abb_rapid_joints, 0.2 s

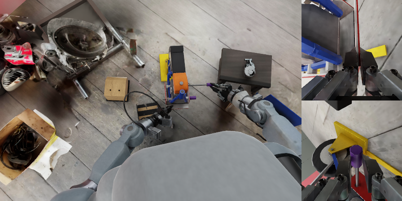R joints -91 44 27 83 146 -25 7, 373 -359 139, 70 41 -58, -68 14 -72, 17. L joints 69 -69 17 -88 53 -6 15, 308 -128 123, 41 -75 -53, -70 12 -71, 4. Camera 102 32 1203, 24 -5 -97, -22 -98 0
T_ROB_R: MoveAbsJ [-91.4,43.9,26.7,83.5,146.2,-25.4,6.9], vmax, fine, tool0;
T_ROB_R: g_MoveTo 16.8;
T_ROB_L: MoveAbsJ [69.0,-68.7,16.6,-87.8,52.7,-6.1,15.4], vmax, fine, tool0;
T_ROB_L: g_MoveTo 4.0;

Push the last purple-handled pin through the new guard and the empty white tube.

T_ROB_R: MoveAbsJ [-91.1,44.1,26.0,84.3,145.9,-24.6,7.0], vmax, fine, tool0;
T_ROB_R: g_MoveTo 0.0;
T_ROB_L: g_MoveTo 0.0;
